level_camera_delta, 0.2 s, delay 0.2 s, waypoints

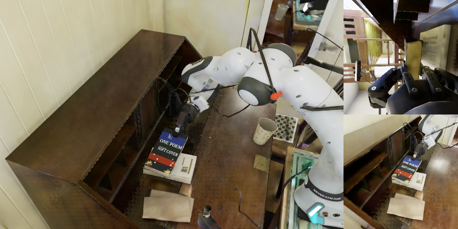R 19 807 749, -40 11 -91, 2 99 11, 30. Camera 901, 0 67 74, 100 0 0

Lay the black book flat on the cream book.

R509509499500497497470
